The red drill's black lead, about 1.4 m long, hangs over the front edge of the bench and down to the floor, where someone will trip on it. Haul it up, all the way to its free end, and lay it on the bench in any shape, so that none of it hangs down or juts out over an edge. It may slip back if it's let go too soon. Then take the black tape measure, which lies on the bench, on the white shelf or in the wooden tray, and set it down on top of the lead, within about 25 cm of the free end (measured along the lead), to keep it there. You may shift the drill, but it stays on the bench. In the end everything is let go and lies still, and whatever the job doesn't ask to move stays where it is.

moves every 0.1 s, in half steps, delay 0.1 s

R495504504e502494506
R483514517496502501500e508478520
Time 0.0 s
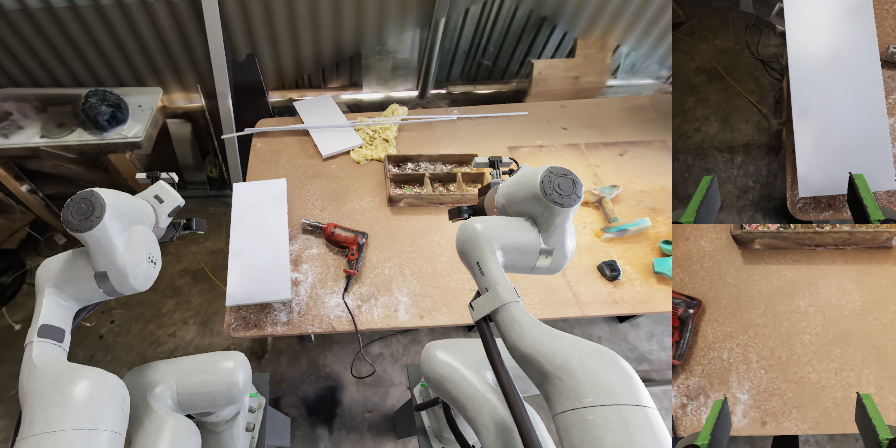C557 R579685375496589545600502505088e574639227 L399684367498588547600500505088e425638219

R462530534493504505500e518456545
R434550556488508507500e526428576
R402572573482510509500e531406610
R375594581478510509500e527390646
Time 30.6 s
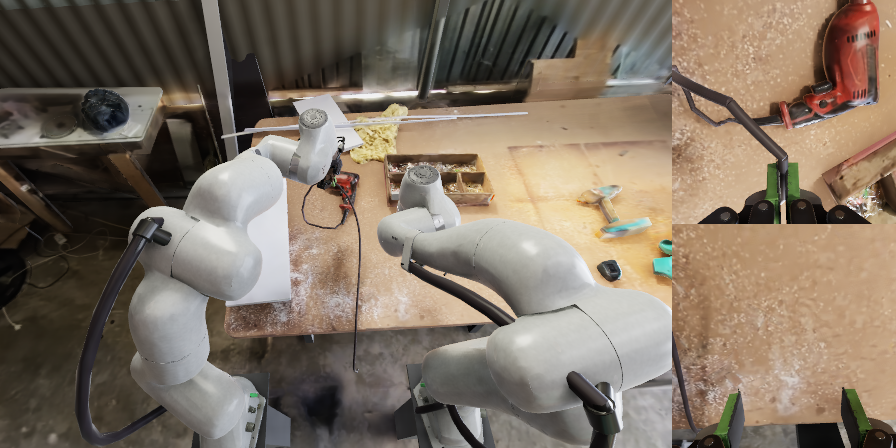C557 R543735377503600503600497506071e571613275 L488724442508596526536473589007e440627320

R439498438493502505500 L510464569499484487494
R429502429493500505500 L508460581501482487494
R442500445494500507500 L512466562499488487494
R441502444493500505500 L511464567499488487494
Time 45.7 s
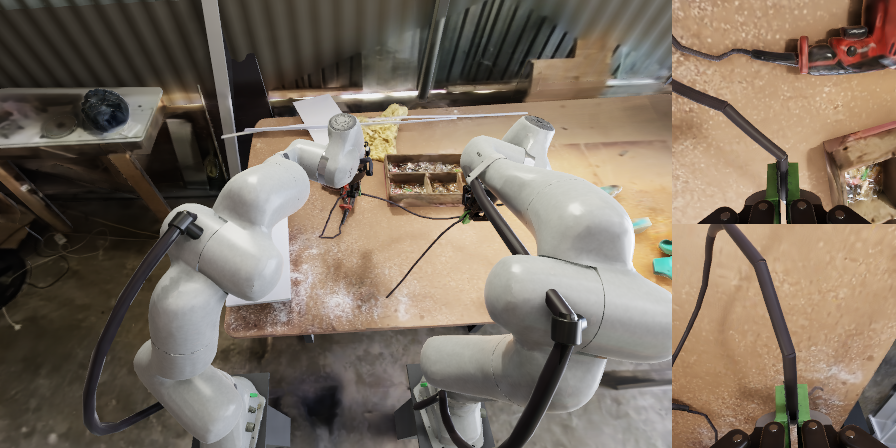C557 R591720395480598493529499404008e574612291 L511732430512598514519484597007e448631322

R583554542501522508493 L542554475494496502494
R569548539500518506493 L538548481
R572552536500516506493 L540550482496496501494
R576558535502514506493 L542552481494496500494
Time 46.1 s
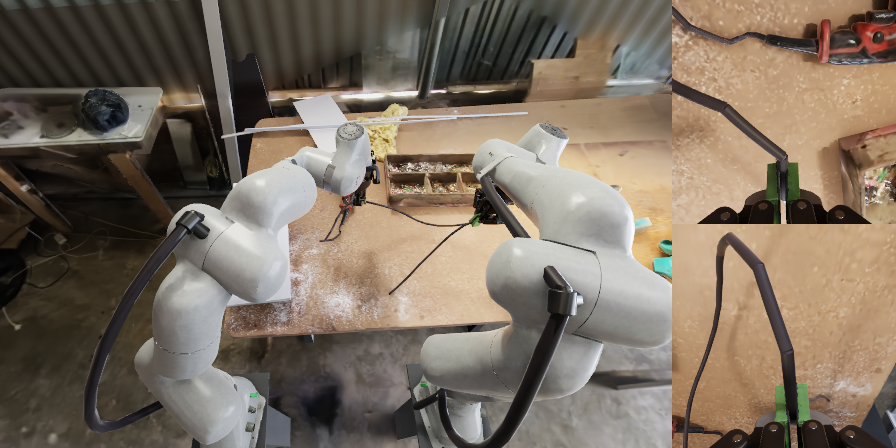C557 R601727396479598494519498402008e576613298 L516739425511599512517486598007e450633323

R583566532502514506493 L545556478494494500494
R572556530503510507493 L539548485496496500494
R574562525503508507493 L541550484495496498494
R578566523504508505493 L545552482493494498494
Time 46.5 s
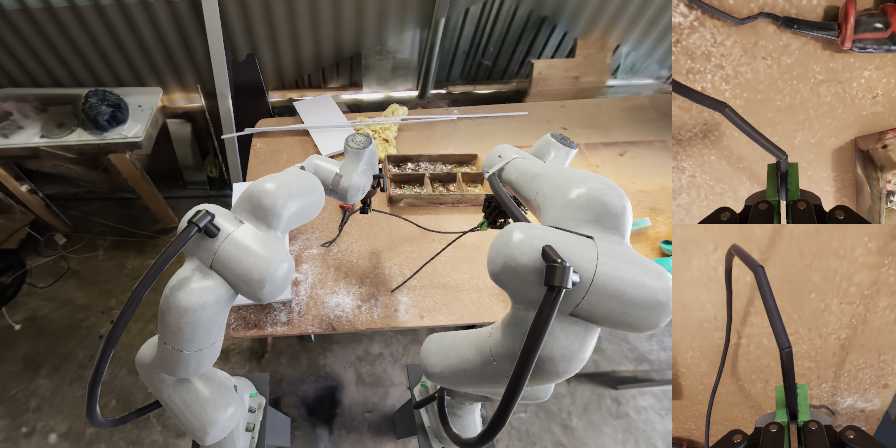C557 R609735396477597495513498401008e579614304 L521746422511599510515488598007e453635324

R585574518504508505493 L548556479493494498494
R572562519503506503493 L541546484495496498494
R573566516503506503493 L545548484495496498494
R577570515503506503493 L547550484493494498494
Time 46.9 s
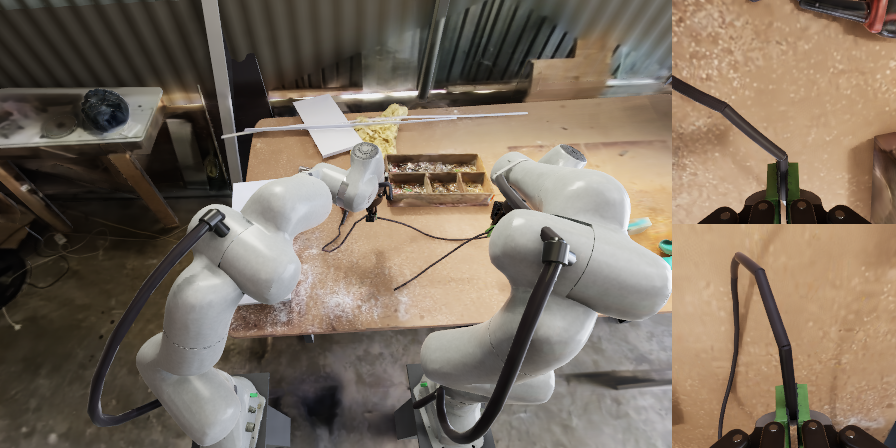C557 R617742395477597496510498400008e581616309 L525751419511599509514490598007e455637324

R582578513503506503493 L552556479492494497494
R573568512503504503493 L548546485493494498494
R577572510503504503493 L551550487492494497494
R580576512505506502493 L554552485492494497494
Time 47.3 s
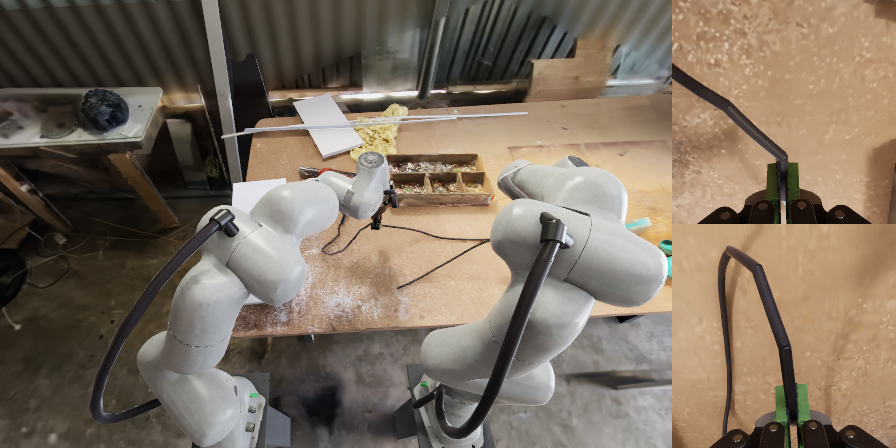C557 R624750393476597496507498400008e584618315 L529757414511599506512492599007e458640325

R587582509505506502493 L560556483492494497494
R576570509 L554548490493496498494
R580574507503504501493 L556550489493496498494
R580576507 L558550488492494497494
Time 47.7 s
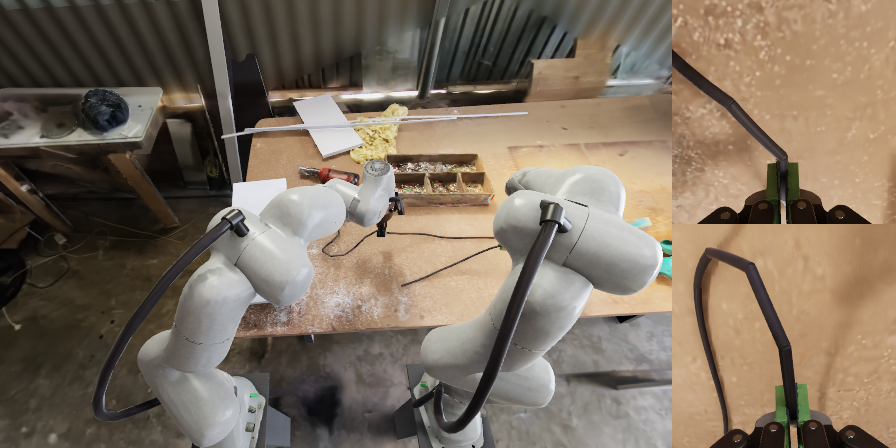C557 R632758392475597497504498400008e587621321 L534764411512599504510495599007e461643326

R580578507504504500493 L557550486492494497494
R578576506503504501493 L553550488494494496494
R563560507 L543536496495496498494
R558552510504502499493 L540532497495496498494
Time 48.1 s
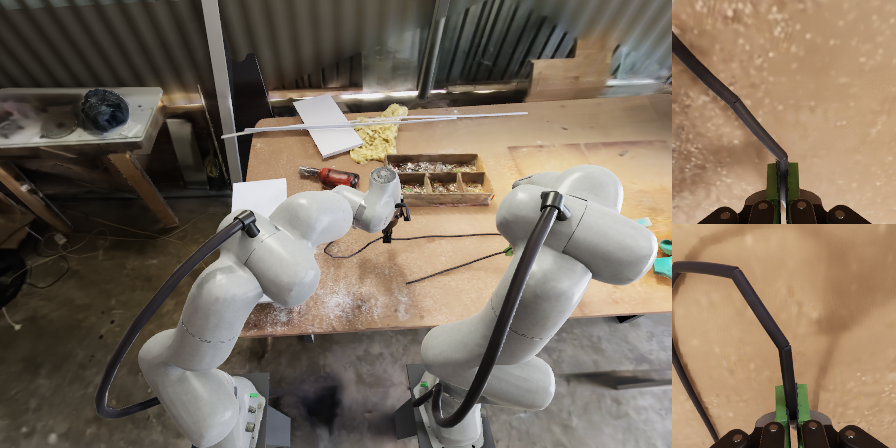C557 R639766390475597497502498400008e591625326 L538769408512599502508497600007e464646327

R554546511 L538528498495496498494
R551544510504502499493 L537528496495496498494
R550542508 L537526496495496498494
R550542508 L535526497495496498494
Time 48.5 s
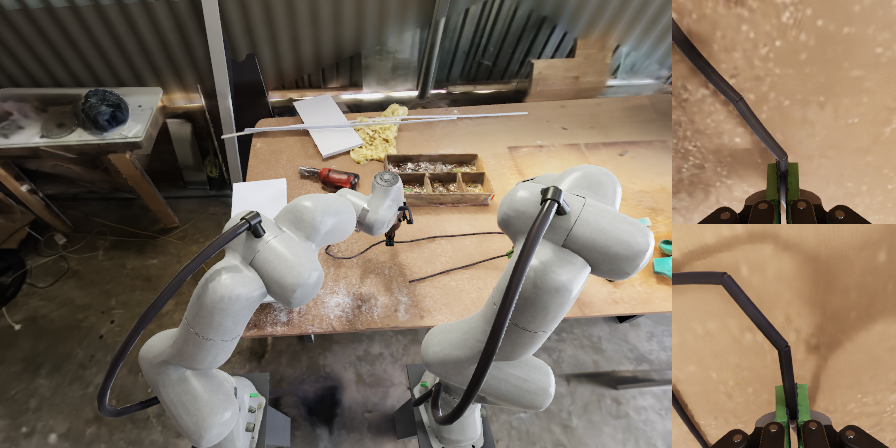C557 R642769390475597497501498400008e593627329 L541772407512599501508498600007e465648328

R549542509504502500493 L533524498495496498494
R549540509 L533524498495496498494
R546540508 L533524498495498498494
R544538508 L532522498
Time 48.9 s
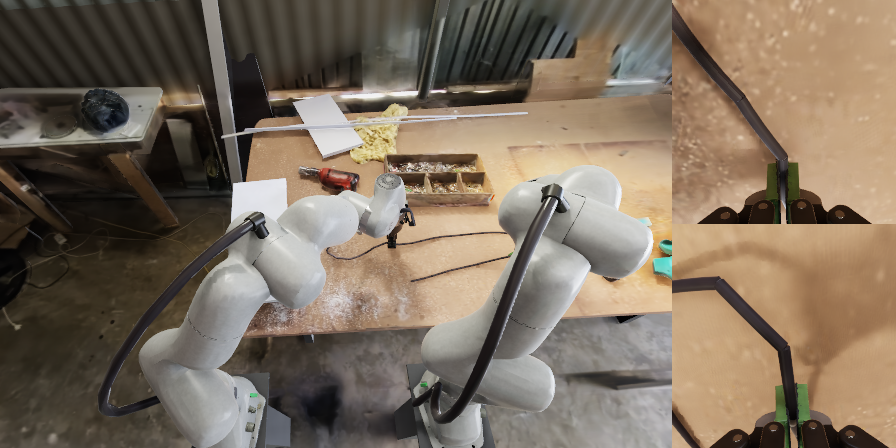C557 R644771389475597498500498400008e594629331 L542773406513599501507498600007e466649328

R540536510 L529520502
R537532511 L527516502
R534528510 L525514503
R532526511 L524512501
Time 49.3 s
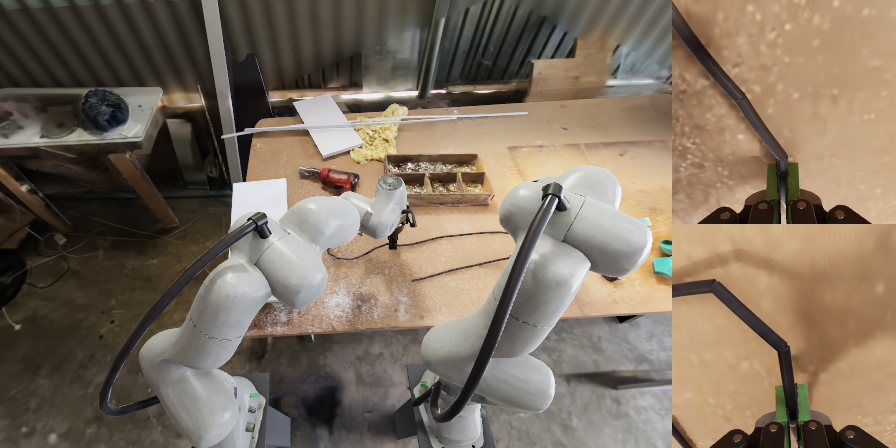C557 R645772389474597498500497400008e596630332 L543774406513599500507499600007e467651328

R532526511 L522512502
R528524506 L520512503
R520520503 L514508503
R512514502 L505504502
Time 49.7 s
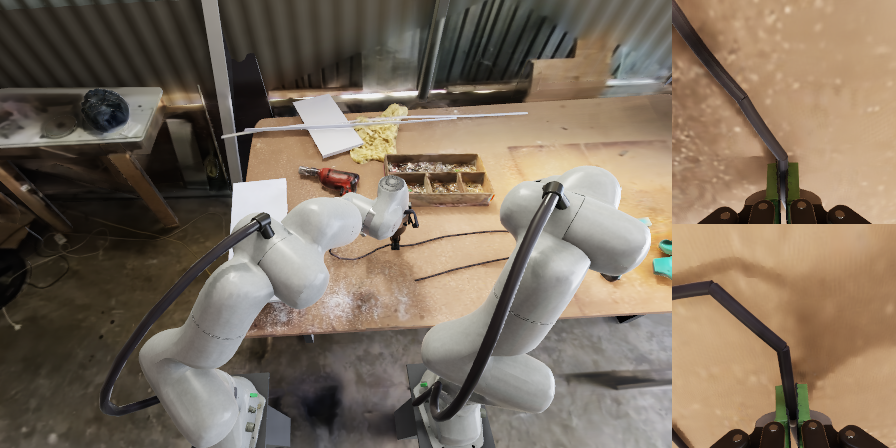C557 R648775390475597500500500400008e597632333 L546776406514599500507499600007e468652329

R504504500
L496494500
R497494499 L495494498
R497492499 L495496498
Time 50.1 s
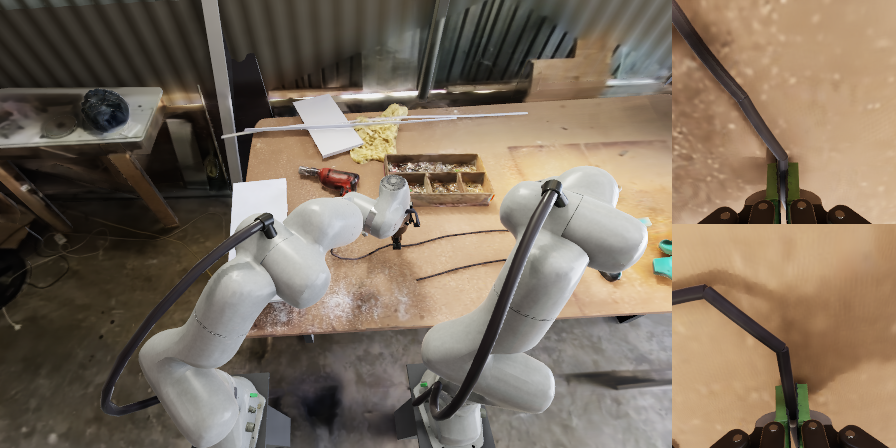C557 R649776391475597499500499400008e598633335 L546776406514599499506500600007e468654330

R495494498 L496496495
R495494498 L496496495
R495494498 L496496495
R495494498 L496496495
R495494498 L494496496
R495494498 L494496496
R494496496 L495496498
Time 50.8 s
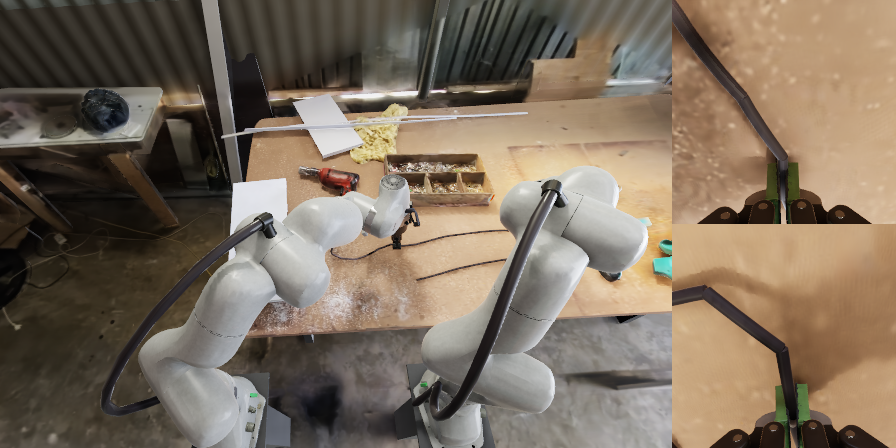C557 R650776391475597500500500400008e598633335 L546776406514599499506500600007e468654330

R494498496 L495498498
R493500494 L495500498
R493500494 L495500498
R494502496 L495500498
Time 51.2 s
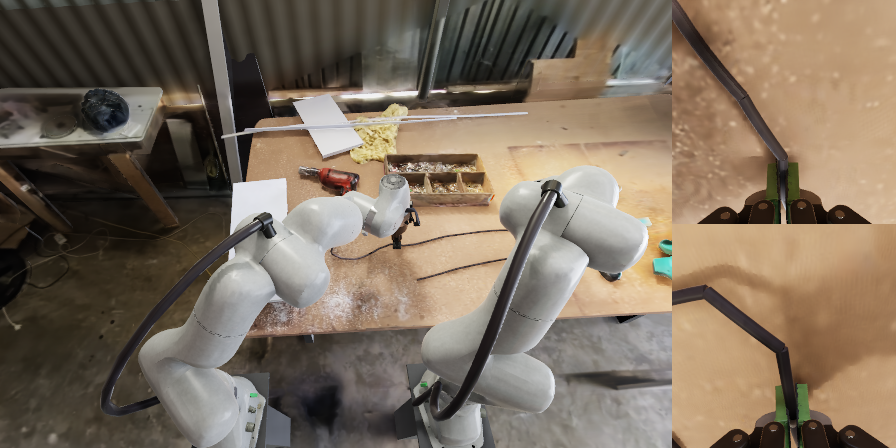C557 R649775391475597500500500400008e597633334 L546776406514599499506500600007e468653330

R497502497 L495502498
L497502497
L497502499
hold
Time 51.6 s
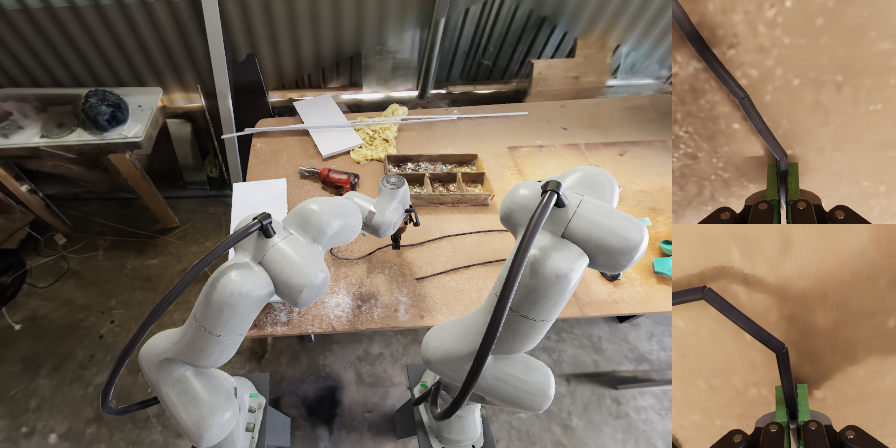C557 R649775390475597500500500400008e597632334 L546776405513599498506501600007e468653330

hold
hold
hold
R501500502500502500524 L501500504502500499524
R501500502500502500524 L501500504502500499524
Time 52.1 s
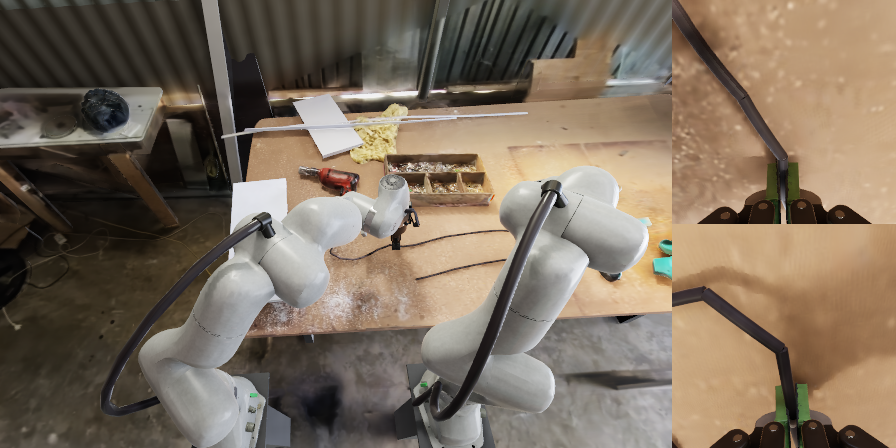C557 R649775390475597500500500400008e597632334 L546776405513599498506501600007e467653330

R501500502500502500524 L501500504502500499524
R501500502500502500512 L501498504502500499513
hold
hold
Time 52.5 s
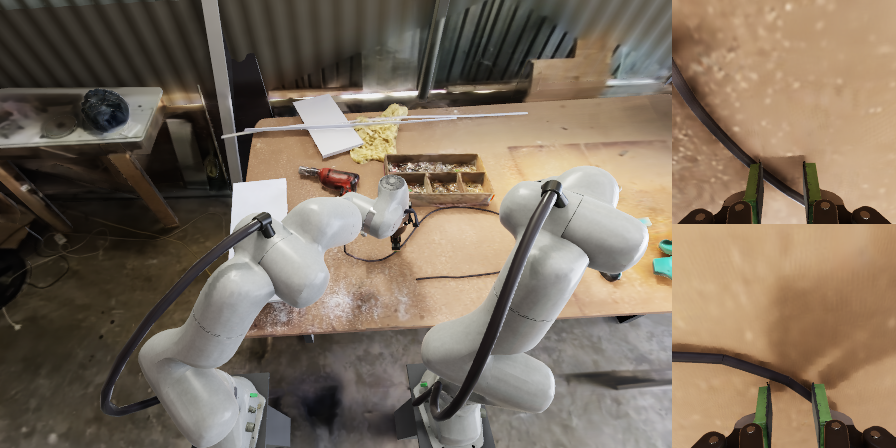C557 R649775391475597500500500400032e597632334 L545776406514599499506500600031e467653330

hold
hold
hold
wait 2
R499468503500500500505 L497468497500500500505
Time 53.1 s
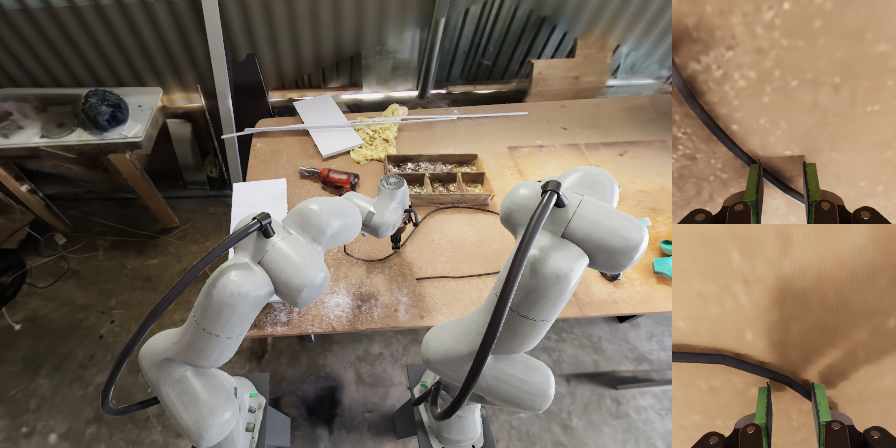C557 R649775391475597500499500400032e597632334 L546776406514599499506500600031e467652329

R497436503500500500505 L494436496500500500505
R494392507500498500512 L487392494500500500510
R491360504498498501507 L477360490498500501506
R507348495497486499513 L455350483498504505510
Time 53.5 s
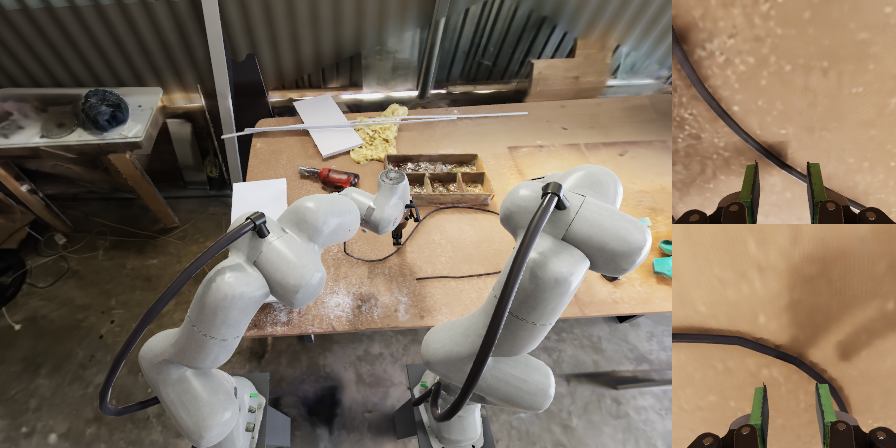C557 R649765393475597502498501400043e595628329 L546764407515599501506499600041e464647327

R525348488499476496507 L435352476498510507505
R542388481498468494510 L420384471499514509509
R554430479498464494500 L413414470499518509505
R558464479498460494500 L410438469499520509500
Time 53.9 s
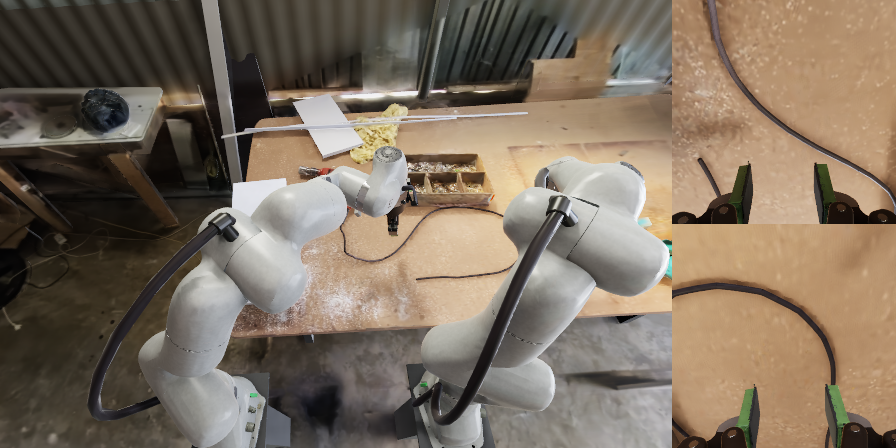C557 R651745393476597503508505400054e591622321 L537743405513599500511498599050e457635320

R551488482496468495500 L432464475500516506500
R554496483494468496500 L430472476501516508500
R558500484494466496500 L426472475501520508500
R566500483493462494500 L414468474502524510500
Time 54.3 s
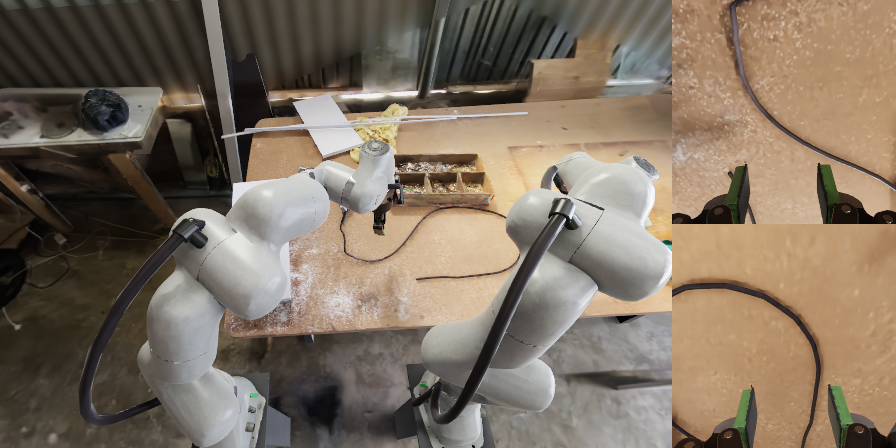C557 R656742392477597502521507402054e592622320 L527738401511599500520498598050e450628315

R559504485494468496500 L432472480501518508500
R561506485494468496505 L427468477501518508505
R562508484494464496505 L422466477501520508505
R566508483493460494500 L412464474502524510500
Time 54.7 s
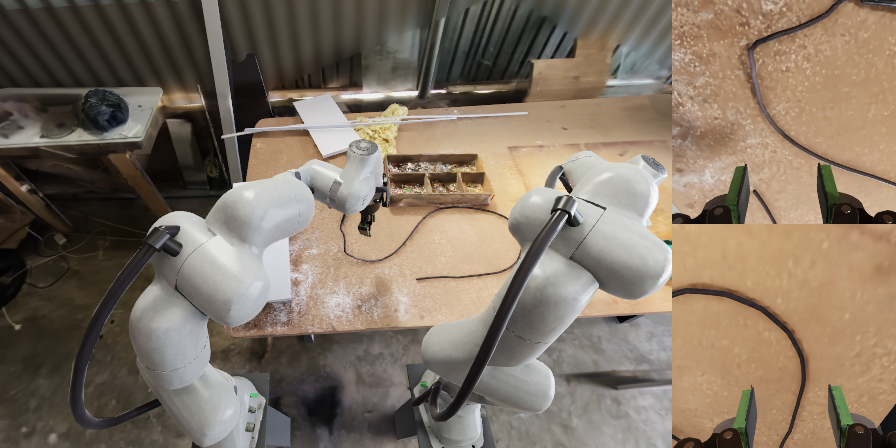C557 R662742391479598501534508406059e594623321 L516734398507600500530498595055e444623310

R556506484494468496500 L430468480503518507500
R556508484494468496500 L427466479503518507500
R558508484494466496500 L423464479503520507500
R562510484494462496500 L413462476502524510500
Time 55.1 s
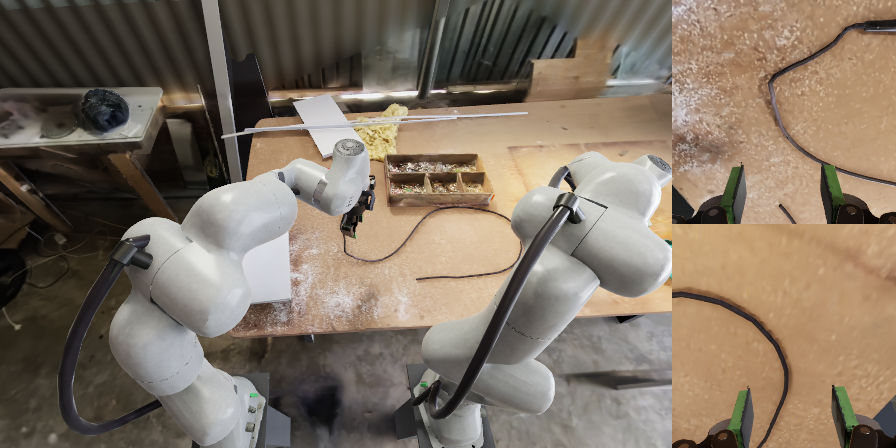C557 R668743390481598499546508412059e596625323 L506731395504600501539497592055e438619305

R554510485494468496500 L431466482501518508500
R554510485494468496500 L428464481503518507500
R556512484494464496500 L425462480503520507500
R561510485496462495500 L414460478504524509500
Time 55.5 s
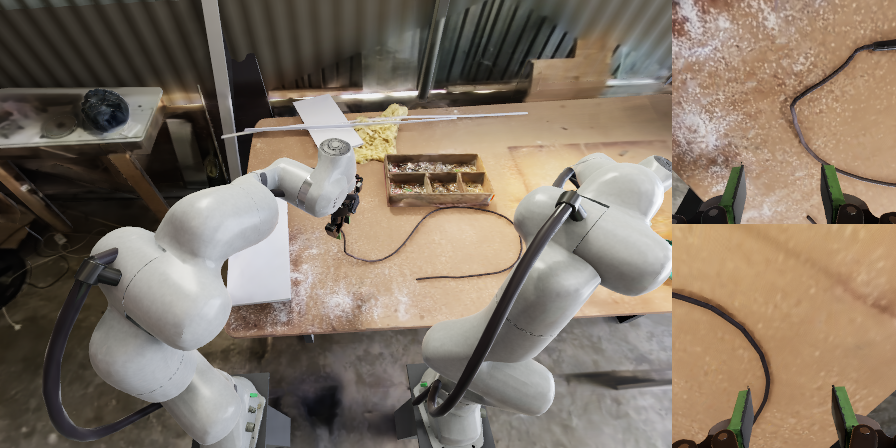C557 R674743388483599498559509420059e598626324 L493726392500600502550498587055e431615298

R553510488494468496500 L431466484503518507500
R556512489494468496500 L429462483503518507505
R556512489494464496500 L424462482503520507505
R562512488496462495500 L415458480503524507505
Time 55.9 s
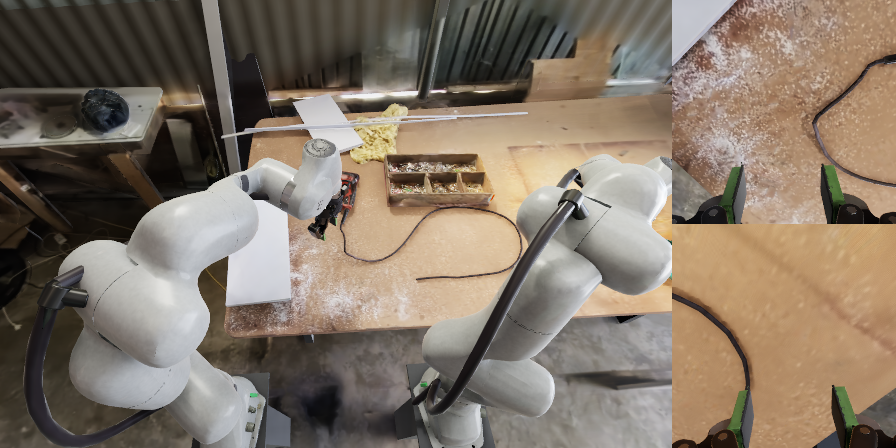C557 R679744387485599497570509429059e600628325 L483723388498600503559499581060e425613291

R554512490496468495500 L432464486503518507500
R561514487496464495505 L428460485505518507500
R570514486497456493505 L425458484505520507500
R565514490495462493505 L437464488503516507500
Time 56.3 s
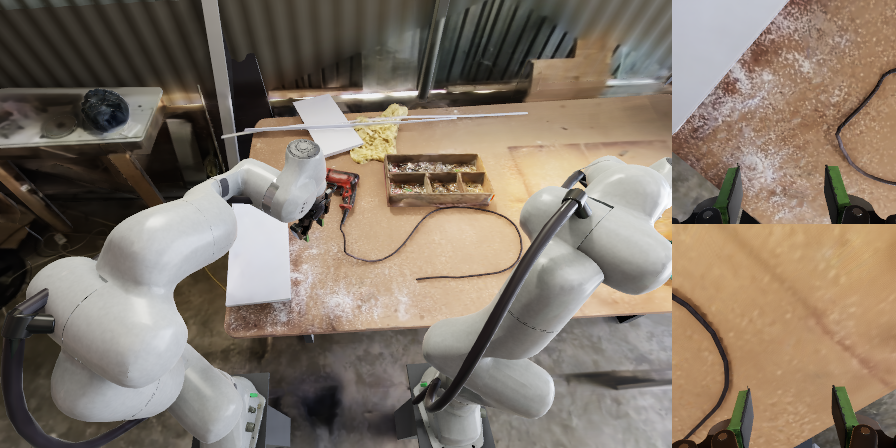C557 R684744386487599497578509439064e602629326 L473719386496600505565499576060e420612286

R571516489497458493500 L457470493502510506500
R577516489497452493500 L476478499501506504500
R587518485499446492500 L489484504
R592520483499444492500 L493486509
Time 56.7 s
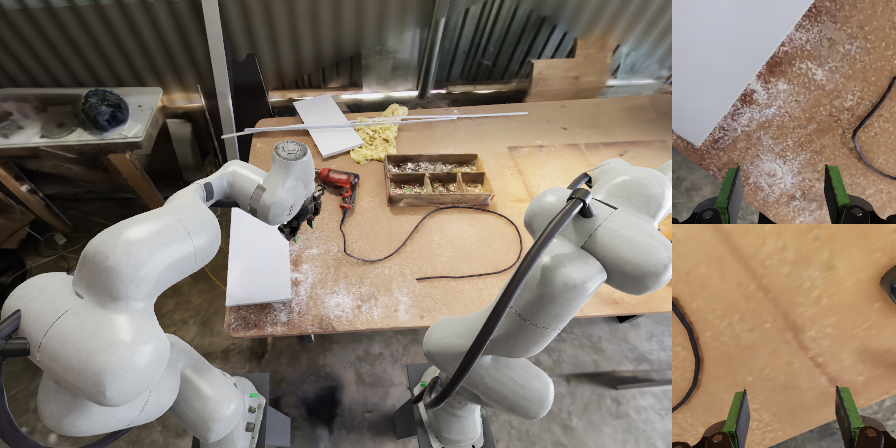C557 R693745384491600497591507458064e606631326 L469717384495600505568500573060e417612282

R594520482500442494500 L494486511
R595522484500442494500 L494486513
R597520485499442492506 L495486510
R597522485499442492506 L497486510
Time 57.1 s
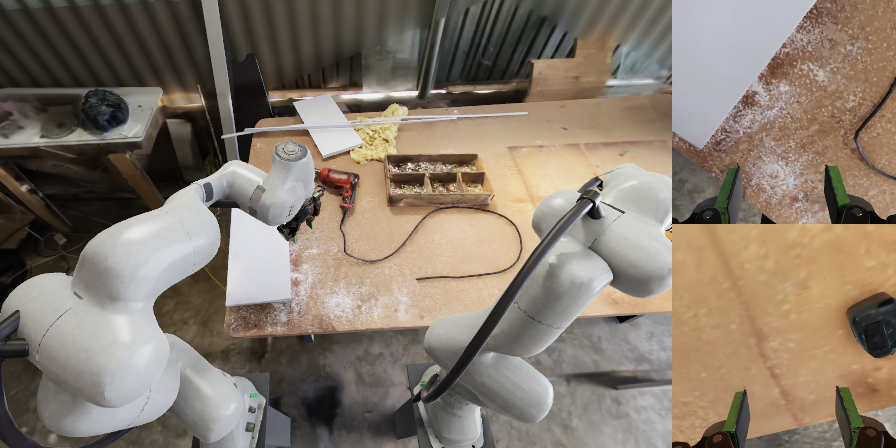C557 R704746382495600499599505484067e611635327 L468717384494600506569500572060e416612281

R574518490498456494505 L499488509
R569518490496460495500 L501492508
R565518491496462495500 L501496504
R565516491498464494500
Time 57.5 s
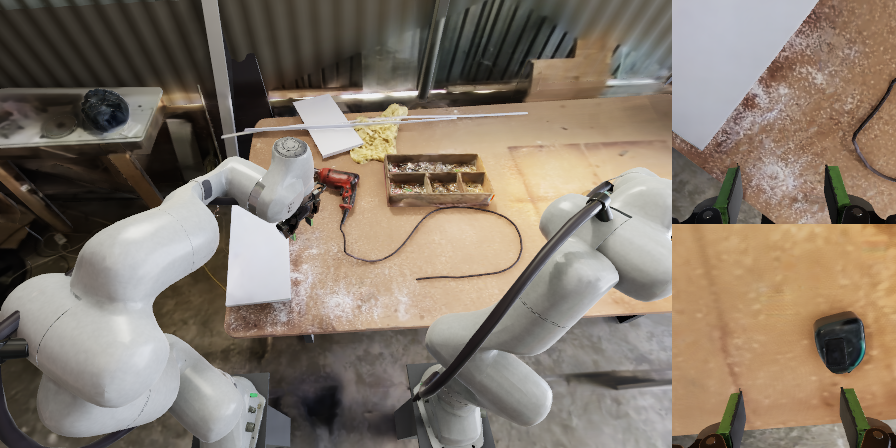C557 R711747381497600500600503500069e615637327 L468715385494600506569500572060e416612281

R557516491496470495500
R552516490496474495500 L503504501
R546516491495476498500 L503504501
R542516492495478498500 L503504501
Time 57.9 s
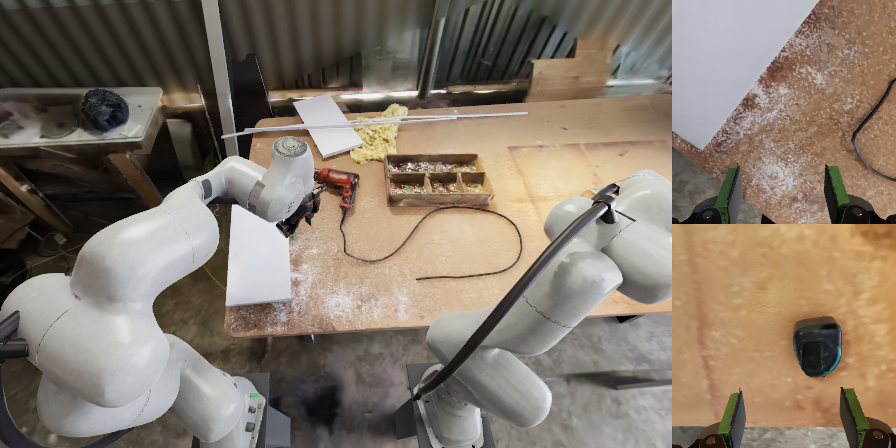C557 R716748380498600501599501511069e618640327 L468715385494600506569500572060e416612281

R542516492495478498500 L503504501
R541516490495480498500
R541514490495480498500
R539514489495480498500
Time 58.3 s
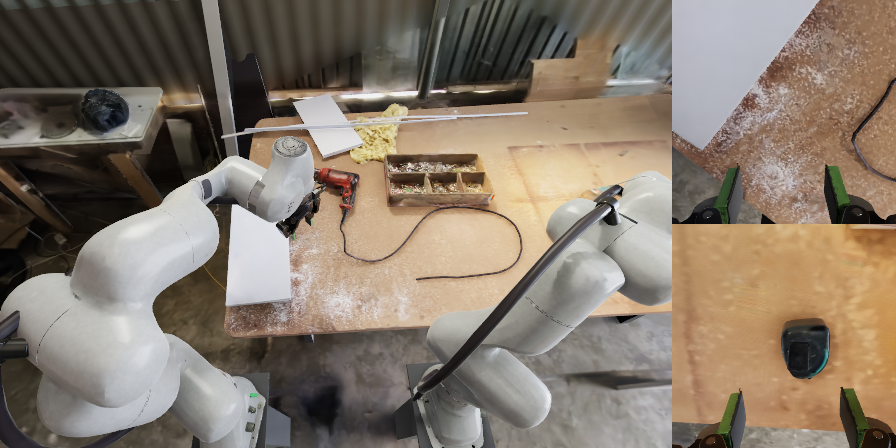C557 R719748380499600502599501517069e619641327 L468715385494600506569500572060e416612281

R531514490495484498500
R525514492495488498500
R521512494495490498500
R521512494495490498500
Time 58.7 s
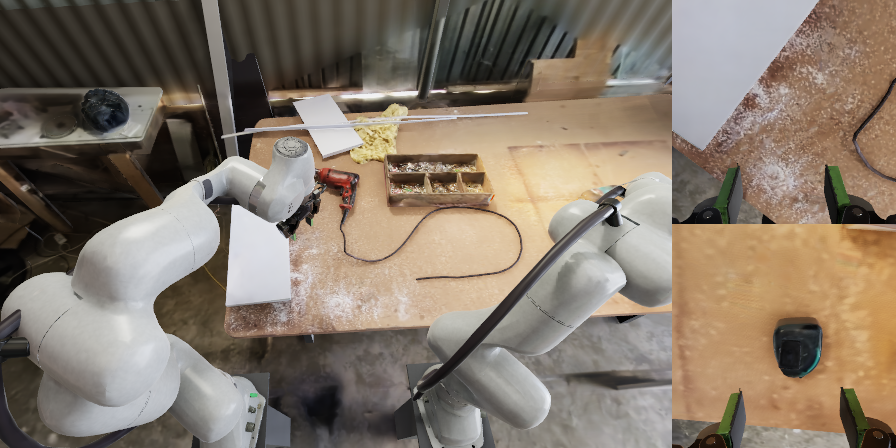C557 R720749380500600502598500520069e620642326 L468716385493600505569501572060e417612282

R520512492493490498500
R519512493496494500500
R513510495
R506506498
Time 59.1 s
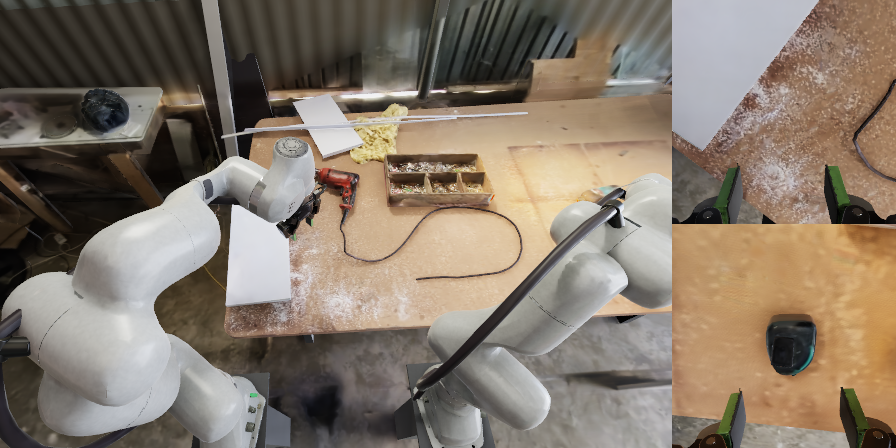C557 R723750379501600500597499523069e622644326 L468716385493600505569501572060e417612282

hold
R494496500
R494494500
R496494500
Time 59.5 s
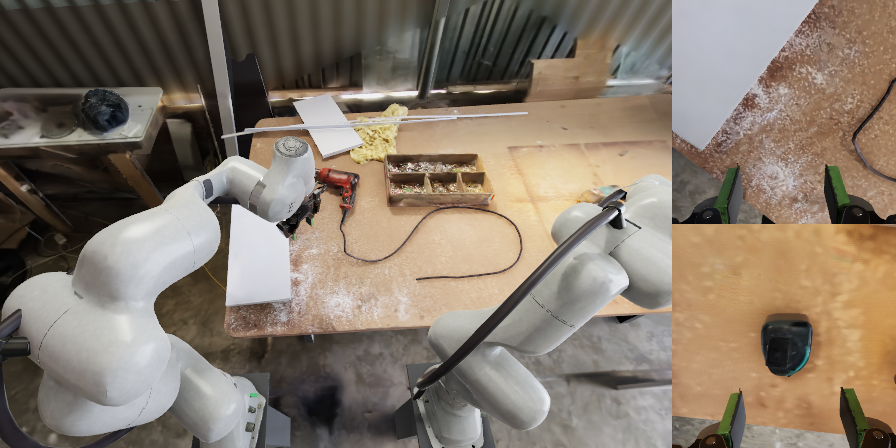C557 R723751379500600500597500523069e623645327 L468716385493600506569501572060e417612282

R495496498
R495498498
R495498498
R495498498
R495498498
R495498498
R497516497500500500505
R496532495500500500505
